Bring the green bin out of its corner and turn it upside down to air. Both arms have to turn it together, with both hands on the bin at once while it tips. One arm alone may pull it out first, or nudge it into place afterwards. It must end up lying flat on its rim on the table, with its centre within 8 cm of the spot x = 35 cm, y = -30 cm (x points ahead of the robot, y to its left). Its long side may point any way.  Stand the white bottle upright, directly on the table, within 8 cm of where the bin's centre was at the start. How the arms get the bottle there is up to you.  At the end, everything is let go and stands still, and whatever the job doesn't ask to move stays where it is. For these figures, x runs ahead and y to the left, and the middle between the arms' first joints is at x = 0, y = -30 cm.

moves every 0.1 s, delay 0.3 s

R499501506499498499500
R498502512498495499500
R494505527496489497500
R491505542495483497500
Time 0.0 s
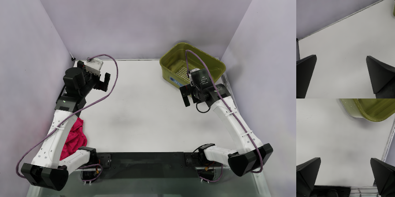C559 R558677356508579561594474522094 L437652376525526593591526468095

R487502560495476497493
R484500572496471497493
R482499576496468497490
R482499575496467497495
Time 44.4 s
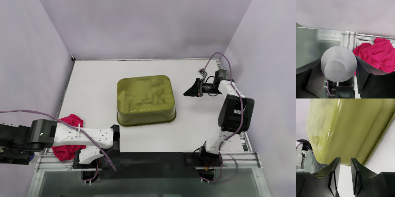C559 R549696374411533531544581540019 L373656291420559510514502599050

R496485498509496499500 L541513587497559493490
R494477498515494499500 L547510587495561494490
R492466497522492498500 L554506585496561496490
R490454497528490498500 L560500584498562498490
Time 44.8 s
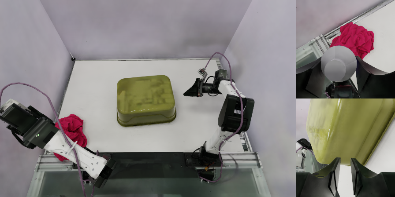C559 R549696374411533531544580541019 L383658318443562554570501572050

R487447497533488498500 L570499580500563499490
R483445496534487498500 L579498577502564499490
R474454492533486498513 L593500568503565499490
R467461489532487498513 L603501559504565498490
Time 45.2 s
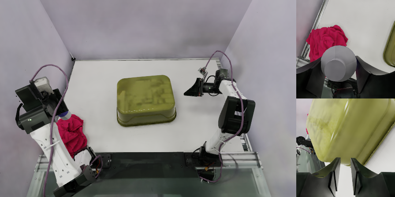C559 R549689373410530531543572555019 L398659339481568571597501526050

R457469487533487498527 L612500545506565497490
R451477486534488499518 L616501534506563496490
R447482488533489499532 L616503523505560495490
R446483493533490499520 L616504514504558494490
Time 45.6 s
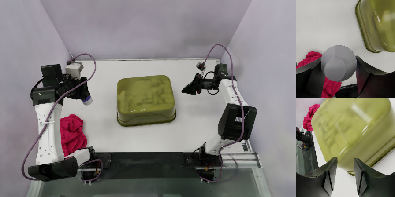C559 R540679370407524527536553577035 L426661359526569567593500464050

R448482498533492499531 L610505507503553494490
R450483501533494499518 L604506501503549494490
R458484502530497499524 L589507496502541494490
R464484504528498499512 L576507493501535494490
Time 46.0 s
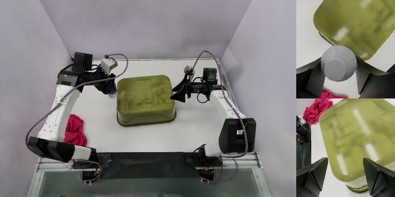C559 R521677362403517516520529593077 L463663367562567541556500417050

R478485507521501500508 L559507491500528495490
R489487509516503500500 L550505489499524495490
R497490509511505500500 L533504488498518495490
R499492507508505500500 L521503487497513496490
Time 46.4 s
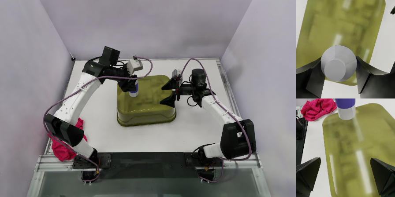C559 R511676360402515512513512598094 L485666369572566522529501404050

R499493506507504500500 L511503486496509496490
R499492505507504500500 L509501487496508496490
R499492504506503500500 L508502487496507496490
R499495502504502500500 L508502487495507496490
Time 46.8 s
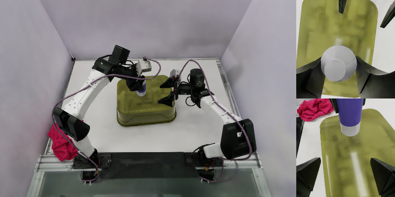C559 R511675361402514514515507599094 L490666369574565518522502402050

R499498501 L507502488495506497490
L505503490496505498490
R500503500 L503504492496504499490
R500502499 L502504495497502500490
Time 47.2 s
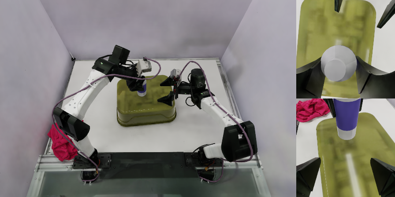C559 R510673362402513517518502598094 L491666368576563515518501402050

L501504497
L500503499
hold
hold
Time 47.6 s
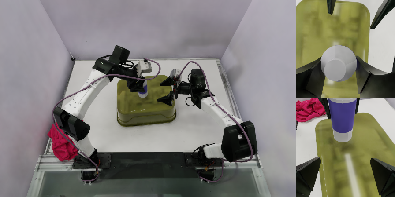C559 R510673362402513517518502598094 L492667366577563511515498401050

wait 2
R495502500
R491502500
R481503501
R473505504
R465506508
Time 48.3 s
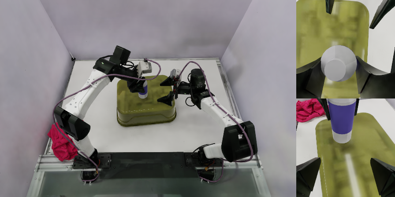C559 R509673361402513516517503599094 L491667366577563511515498401050

R464505510
R474501512502504500500
R478495515503504501495
R480491517504504502495
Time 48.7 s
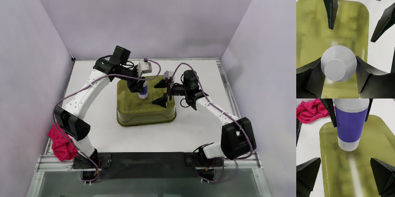C559 R498677359402515513514506599094 L491667366577563511515498401050

R480489516505503502500
R481489515505503502494
R484487514505503502494
R486486514506503502495
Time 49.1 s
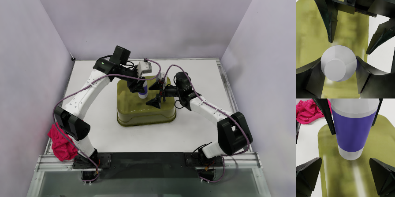C559 R493680360402516513515507599090 L491667366577563511515498401050

R486486514505503502500
R487487514505502503500
R487487513505502503500
R487488513505502503500
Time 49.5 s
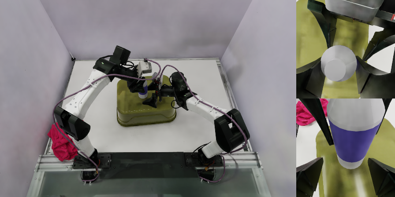C559 R490680361402517514516507599085 L491667366577563511515498401050

R490486512505502502500
R492485512505502503500
R495484512505502503500
R496486511505502502500
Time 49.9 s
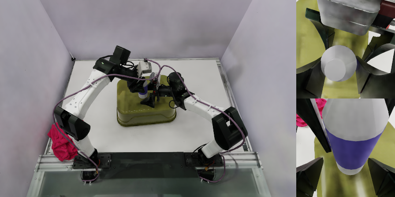C559 R487681361402517514516507599085 L491667366577563511515498401050

R496487510505502502500
R496487510505502502500
R496489508504501502460
R497493505503501501460
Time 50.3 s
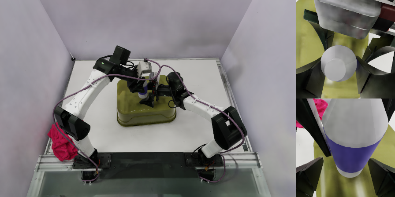C559 R486679363403516516517506598085 L491667366577563511516498401050

R499497503501500501460
R499499501501500500460
R500499501501500500460
R500499500501500500460
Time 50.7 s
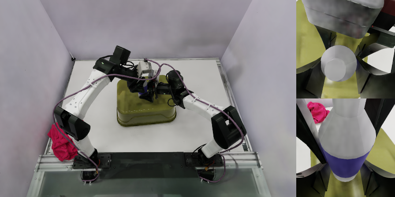C559 R486677364402514517518503598050 L491667366576564511516498401050

L501499500500500499530
L501499500500500499530
L501499499500500499528
R500496499 L499501498
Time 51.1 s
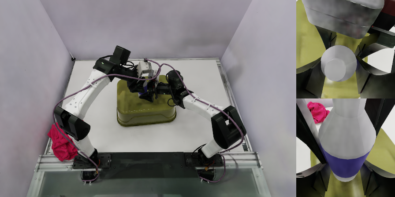C559 R486677364402514517518503598050 L491667366576564511516498401050

R500492499502499502490 L499502497
R500492499502499502490 L499502496
R500492499502499502490 L499502496
R500492499502499502490 L499502497
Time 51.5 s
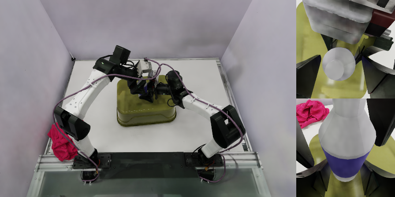C559 R486679365403516517518505598050 L492666367577563512516499401078

R500492499502499502490 L499502497
R500492499502499502490 L498502497
R500492499502499502490 L498502497
R500493499 L498502497
R500494499 L498503498
R500495499 L499504498
R501496499 L499504499
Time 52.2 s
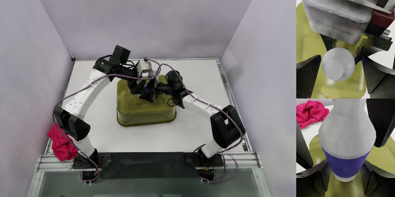C559 R486679365403515517518504598050 L492666367577562512516499401078

R501497499 L499503499
hold
hold
R500502501
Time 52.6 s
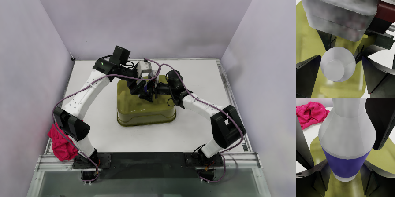C559 R485677364402514517517503598050 L492666366577563511516498401078

R500503501
R500503501
R500502501
R500502501
R500502501
R500502501
R504502500500501499490 L496500500
R508502499500503499490 L492499500501498499500
R518502500500506499490 L483497499501496498500
R527503499500509499490 L475492497502494496500
R542506508499515498490 L467485501505491493500
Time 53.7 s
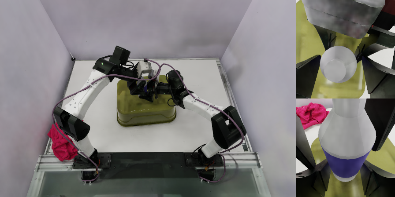C559 R486677364402514517517503598050 L491667366577563511516497401078

R551508517498520498490 L463482502506490491500
R557511532497525498490 L468483503506491491500
R560515541496527497490 L474485504505492492500
R561517547496528497490 L486490506504495494500
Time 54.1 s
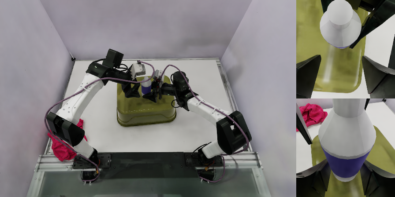C559 R497674366405512529529500596050 L480666362577561518525497403078

R561518550496529497490 L495495507502498496500
R562518550495529497490 L500497507502499497500
R561518551496529498490 L501498508
R562517553496529498490 L501498508
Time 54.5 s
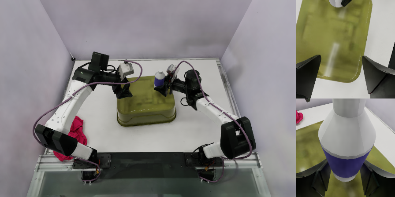C559 R512674378414512550550500587050 L474663362579557523529498404078

R562515556496529498490 L500498508
R563508558499530498490 L500498507
R563501559501530499490 L500499505
R563502558502530499490 L501501503
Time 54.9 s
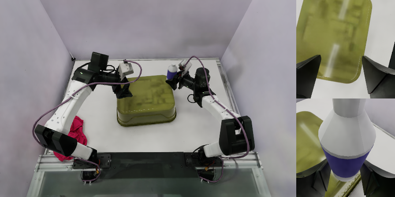C559 R532678394433517572574502568050 L475663362580555524530499405078

R563505558502530499490 L501502502
R560514557503531499490 L500502501
R556521555505531499490 L500503500
R548533551507531499490 L500503500
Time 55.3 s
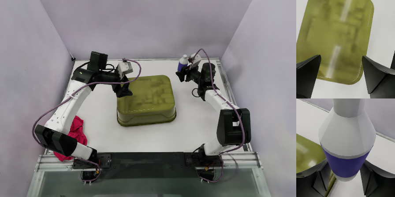C559 R547680408452518586587502549050 L475662363580554525530500405078

R544541549510531500490 L500503500
R538543543511528500490 L500503500
R533541537512526500490 L500503500
R526535527511520499490 L500502500
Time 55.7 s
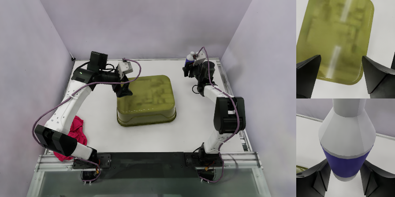C559 R559692422475519595597500525050 L475662363580554525530500405078

R519529520511515499490
R511522513510510499490
R506519510508507499490
R503516507506505499490
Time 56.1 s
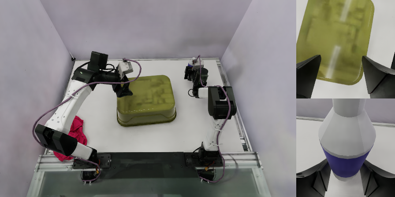C559 R567712429494519598600499507050 L475662364580554525530500405078

R502515505504504500490
R501513504503503500490
R501512504502503500490
R501510504501503499490
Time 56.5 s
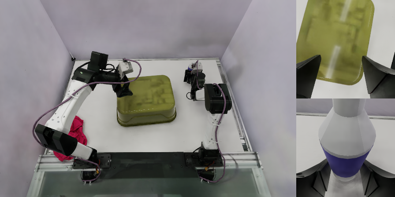C559 R568721431497517598600498503050 L475662364580554525530500405078

R501509504501503499490
R501507504501503499490
R501507504
R501505503
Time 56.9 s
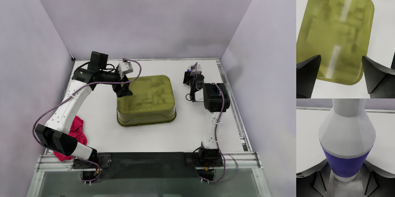C559 R568724431497519598600499503050 L475662364580555525530499405078

R501503503502502499490
R501501503502502499490
R500501503502502499490
R501501503502502499490
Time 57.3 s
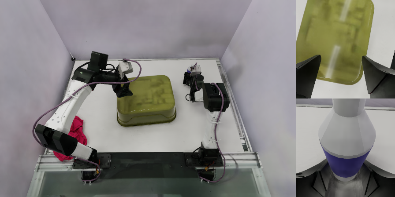C559 R568726431497520598600499503050 L475663363580555525530499405078

R501501503502502499490
hold
hold
hold
hold
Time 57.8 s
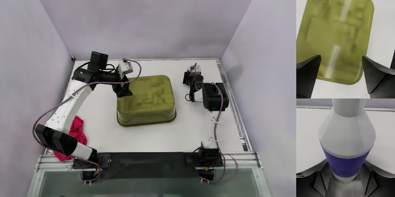C559 R568726432499518598600498502050 L475663363580555525530499405078

hold
R500501499500500500537
R500501499500500500537
R500501499500500500534
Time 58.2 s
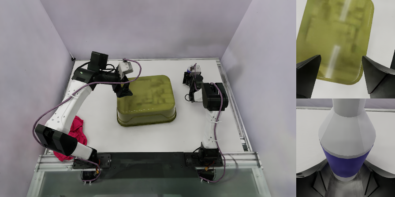C559 R569726432500517598600498501050 L475663363580555525530499405078

R500510496496500500500
R500516493493500500500
R500517493493500500500
R499517493493500500500
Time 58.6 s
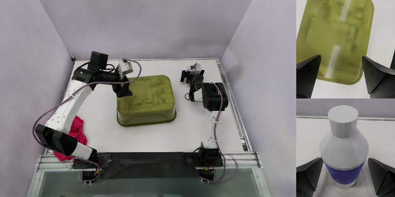C559 R569721433500511599600498501085 L475663363580555525530499405078

R499514491494500500500
R500509489495500500500
R500502483496500500500
R500495479
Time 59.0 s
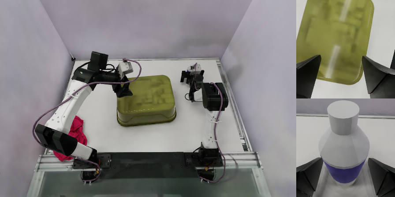C559 R569723433500514599600498501085 L475663363580555525530499405078

R500481474
R500468473501500500500
R500459473500500500500
R500456473497500500500
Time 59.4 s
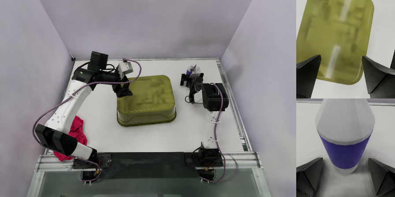C559 R569727426500521598600498501085 L475663363580555525530499405078

R500457473493500500500
R500461472488500500500
R500472473486500500500
R500483474484500500500
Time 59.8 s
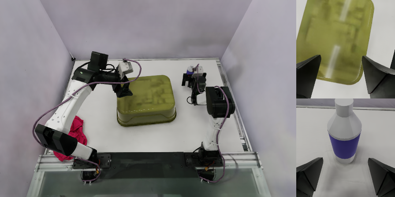C559 R569713420500520598600498501085 L475663363580555525530499405078

R500496481487500500500
R499503489490500500500
R499502495495500500500
R499497499
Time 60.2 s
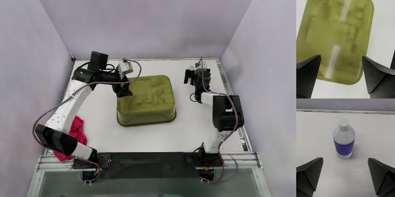C559 R569704413500530595600498501085 L475663363580555525530499405078

R500492502
R500490503
R500489503
R500490503
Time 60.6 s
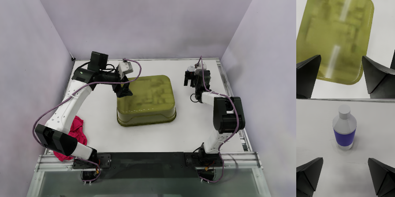C559 R569707411500536593600498501085 L475663363580555525530499405078

R500492501
R500494501
R500497500
hold
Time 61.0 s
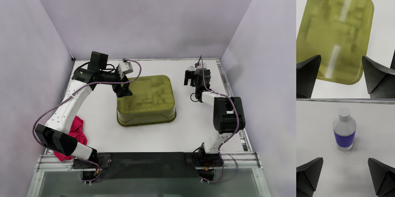C559 R569705412500535594600498501085 L475663363580555525530499405078

hold
hold
hold
hold
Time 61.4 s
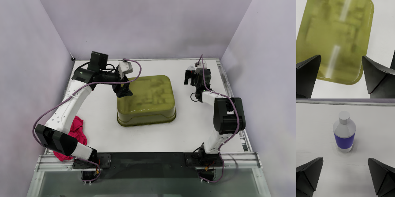C559 R569704412500534594600498501085 L475663363580555525530499405078

hold
hold
hold
hold
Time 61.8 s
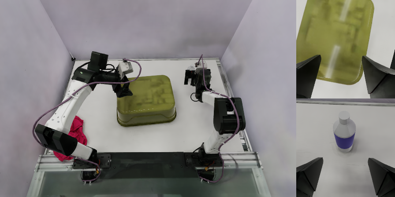C559 R569704412500534594600498501085 L475663363580555525530499405078

hold
hold
hold
hold
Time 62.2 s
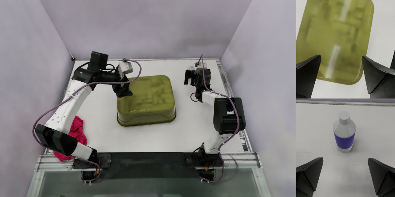C559 R569704412500534594600498501085 L475663363580555525530499405078

done
